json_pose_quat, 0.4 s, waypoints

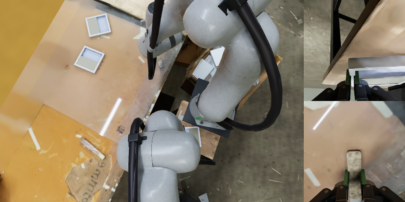R 338 -473 19, 0 1 -100, -73 -68 0, 22. L -24 -83 -195, -51 -25 -82, 45 -89 -1, 9. Camera 165 8 1007, 9 -22 -97, -93 -37 0
{"right": {"position": [0.338, -0.473, 0.019], "rotation": [0.003, -0.917, 0.398, 0.001], "gripper": 0.022}, "left": {"position": [-0.024, -0.083, -0.195], "rotation": [0.065, 0.929, 0.221, -0.289], "gripper": 0.009}}

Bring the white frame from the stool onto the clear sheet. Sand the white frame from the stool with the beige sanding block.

{"right": {"rotation": [0.002, -0.917, 0.399, 0.001], "gripper": 0.000}, "left": {"position": [0.002, -0.016, -0.061], "rotation": [0.047, 0.941, 0.159, -0.297], "gripper": 0.000}}
